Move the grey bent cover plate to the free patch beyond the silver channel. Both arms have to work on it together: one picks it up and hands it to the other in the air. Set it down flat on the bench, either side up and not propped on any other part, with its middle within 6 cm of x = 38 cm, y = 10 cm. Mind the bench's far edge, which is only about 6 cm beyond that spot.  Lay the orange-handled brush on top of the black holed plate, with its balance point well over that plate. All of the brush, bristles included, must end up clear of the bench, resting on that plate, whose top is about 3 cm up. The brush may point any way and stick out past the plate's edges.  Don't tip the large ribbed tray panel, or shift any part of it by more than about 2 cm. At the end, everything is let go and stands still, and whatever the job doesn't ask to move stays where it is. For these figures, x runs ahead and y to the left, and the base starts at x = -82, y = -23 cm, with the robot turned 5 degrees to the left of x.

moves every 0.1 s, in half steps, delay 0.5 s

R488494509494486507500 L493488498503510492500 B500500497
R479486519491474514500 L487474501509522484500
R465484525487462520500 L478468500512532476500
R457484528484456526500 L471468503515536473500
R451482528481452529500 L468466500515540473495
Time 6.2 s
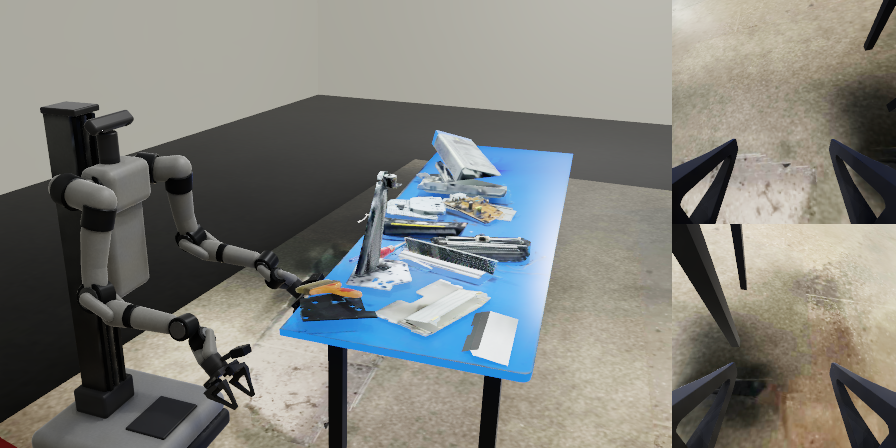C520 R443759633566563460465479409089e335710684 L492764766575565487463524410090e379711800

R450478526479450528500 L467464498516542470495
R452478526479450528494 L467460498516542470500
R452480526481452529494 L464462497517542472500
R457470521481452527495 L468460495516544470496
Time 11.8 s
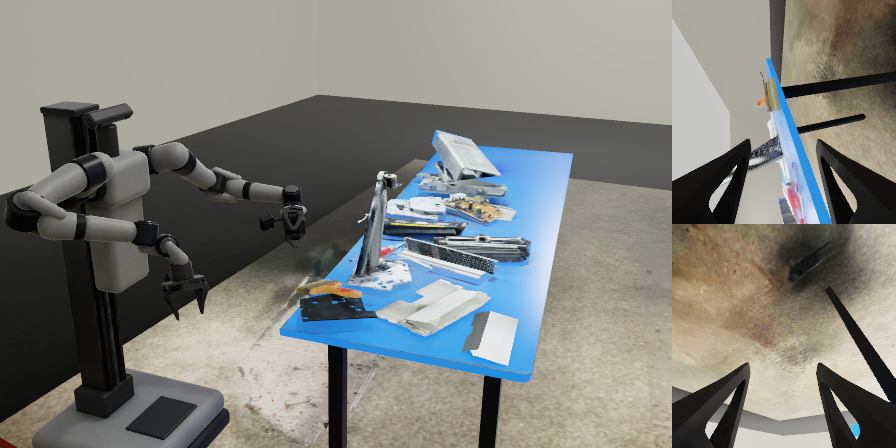C520 R406712661517595475585499552063e316633646 L470694755509524403505597524063e395672832

R494460502e501456497 L497452499e496450491
R496460501e501458497 L501456504e496450489
R493462505e501458497 L499458498e497450486
R493460505e501456497 L499454498e497448488
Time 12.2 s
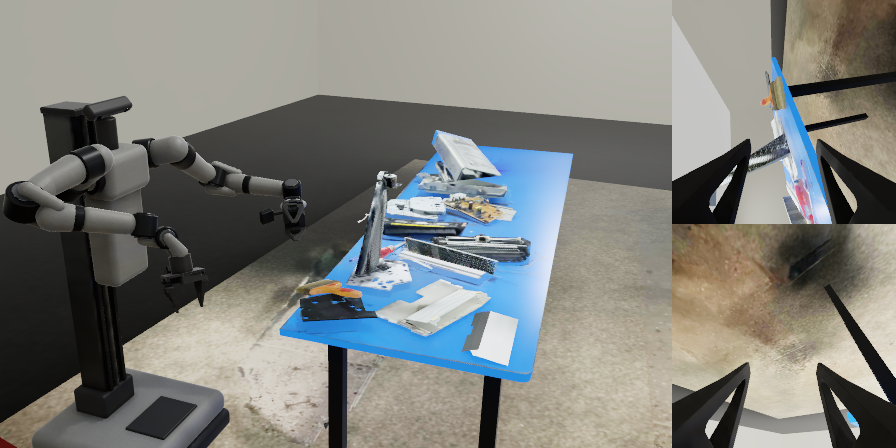C520 R405707661516595475585499552063e316628646 L470688755509524403505597525063e395666832

R495462504e501458497 L501458502e497450488
R493476505e501472497 L502470499e497462486
R495474504e501470497 L499468498e497464488
R493472503e501468497 L500464500e497460488
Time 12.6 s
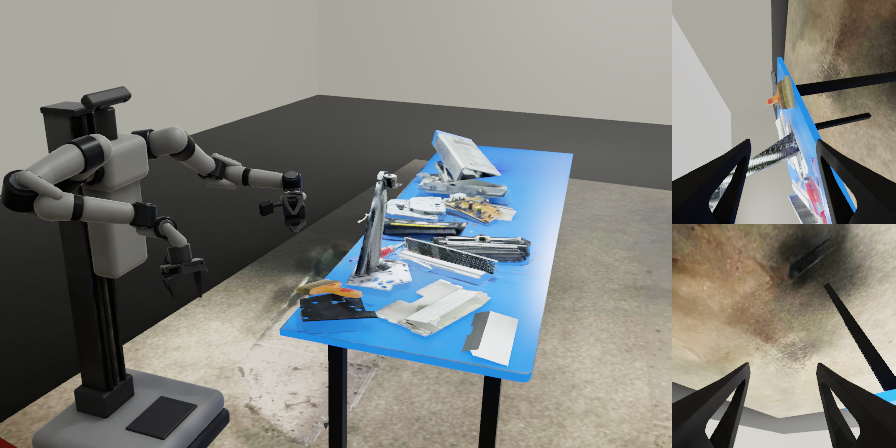C520 R405699661517595475585499552063e316621646 L470681756509524403505597524063e395659832

R494464502e501462497 L501462502e497454486
R494474502e500472496 L502470499e497462486
R493476503e501470497 L499470498e497462486
R493472505e501466497 L500464500e497460488
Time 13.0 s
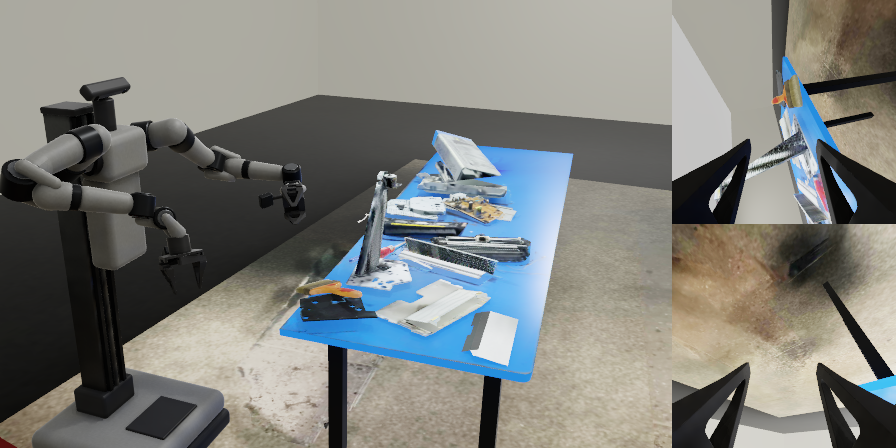C520 R405694661516595475585499552063e316614646 L470675756509524403505597524063e395653832

R493462505e501458497 L500456500e498452490
R495460504e501458497 L501460502e497452488
R493466505e501462497 L501460502e497454486
R493478505e501474497 L498472501e496468489
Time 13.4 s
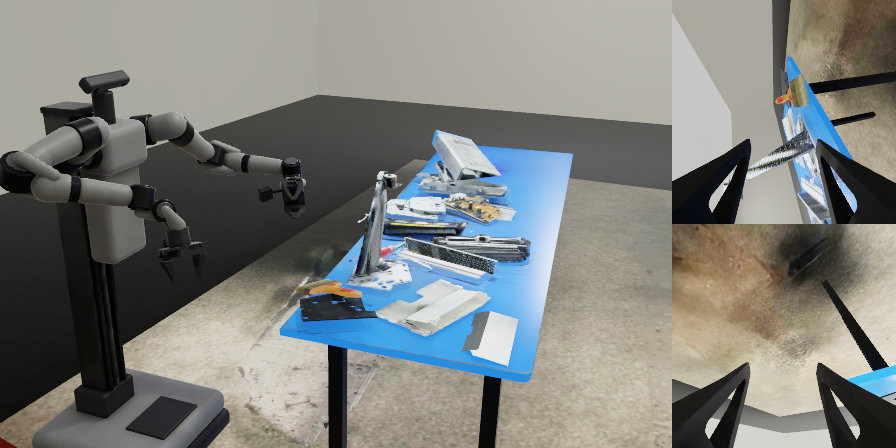C520 R405689661516595475586499552063e316609646 L470670755509525403505597525063e395648832

R495492504e501488497 L500488500e497482488
R491504506e501496497 Le497488486
R491504506e501498497 Le497490486
R493502505e501498497 L500494500e497490486
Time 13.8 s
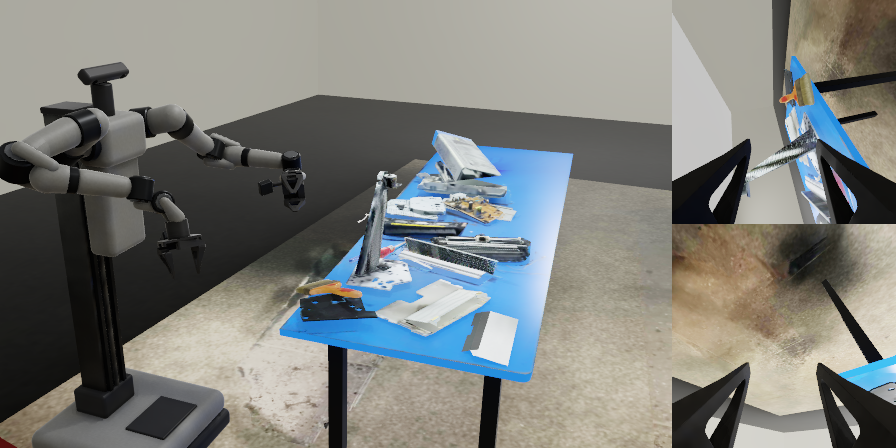C520 R405682661516595475586499552063e316604646 L470664755509524403505597525063e395643832

R494502507 L500496500e497488486
R493502505 Le497490486
R493502505 L500496500e497490486
R493502505 Le497490486
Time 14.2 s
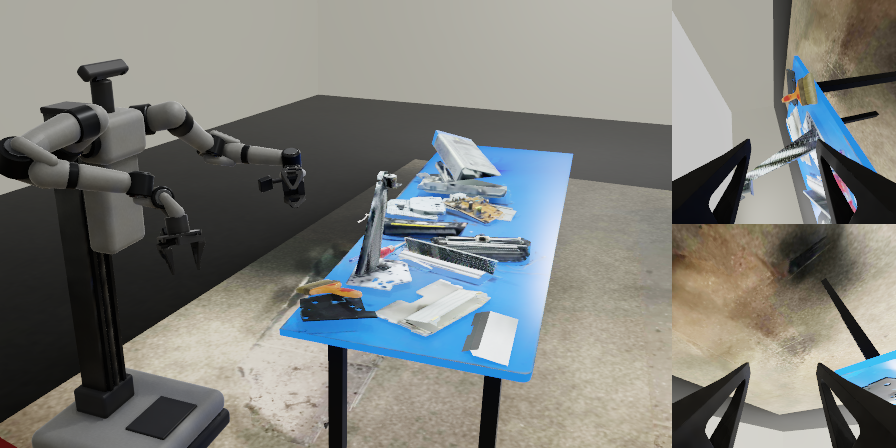C520 R405681661517595474585499552063e316602646 L470663756509524403505597525063e395641832

R495502504 Le497490486
R493502505 Le497490486
R494502502 Le497490486
R494502502 Le497490486
R494502502 Le497490486
R494502502 Le497490486
R494502502 Le497490486
R496500501 Le497492486
Le496492484
Le496492484
Le498492484
B504502501
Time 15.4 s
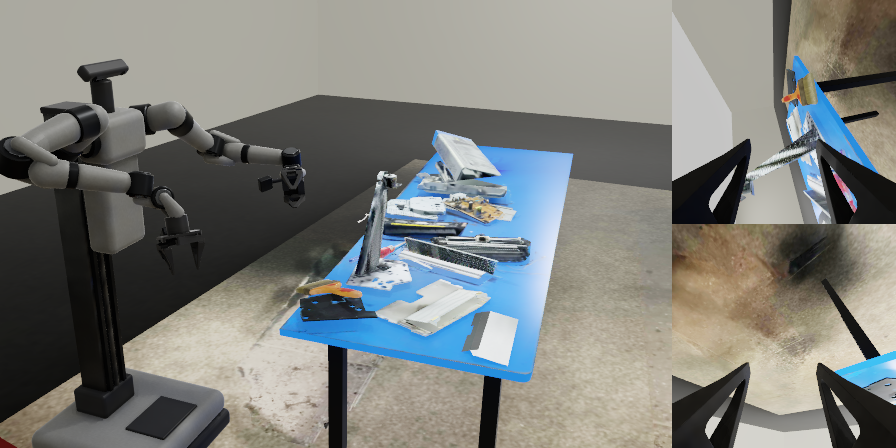C520 R405681661516595474586499552063e316602646 L470662756509524403505597525063e395641832

B509504501
B513506500
B516508500
B517509501
B517509501
B517509500
B517509500
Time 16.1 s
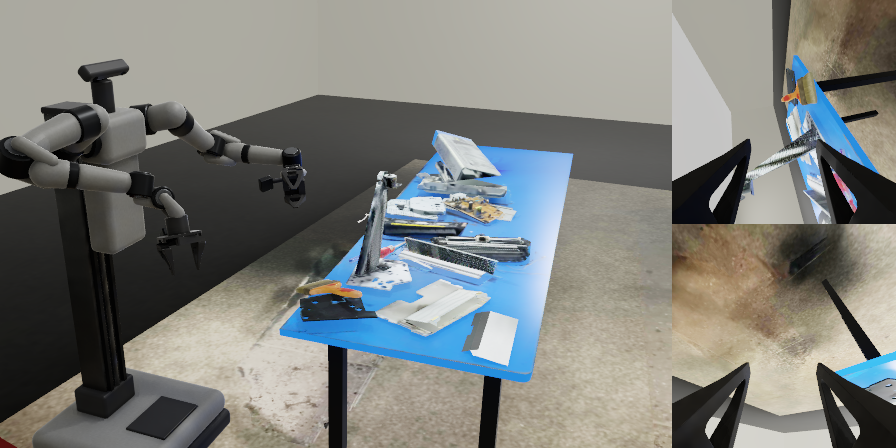C520 R406681661516595475586499552063e317602646 L472663756509525404505597525063e397641832

B517509501
B517509501
B517509501
B517509500
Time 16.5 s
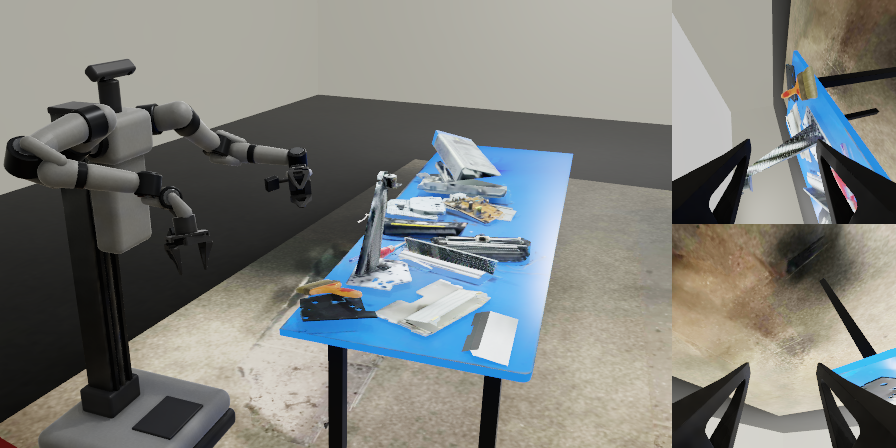C520 R411681661516595475585499552063e322602647 L477663756509525404505597525063e402641832

B517508500
B517508501
B517508500
B517509500
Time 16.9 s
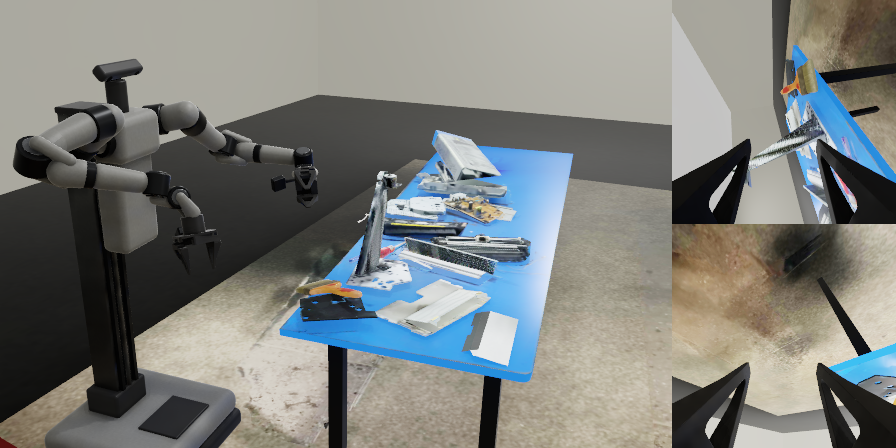C520 R417681662516595475585499552063e327602647 L482663757509525404505597525063e407641833

B517509501
B517509501
B517509501
B517509501
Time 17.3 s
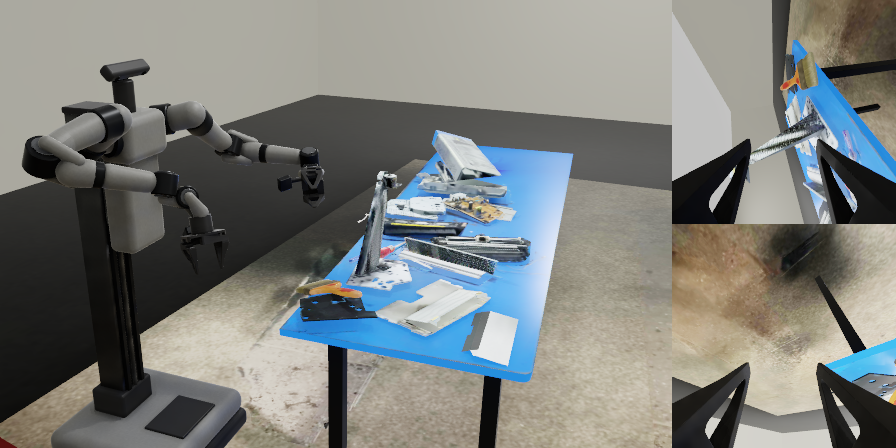C520 R422681662516595475585499552063e332602647 L486663757509525404505597525063e411641833

B517509500
B517509500
B517509501
B517508501
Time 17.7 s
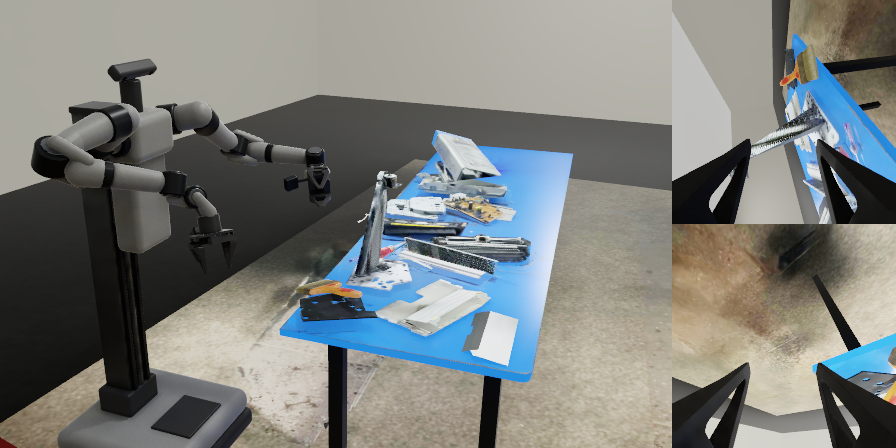C520 R427681663516595475585499552063e337602648 L492663758509525404505597525063e416641834

B517508501
B517508500
B517509500
B517509501
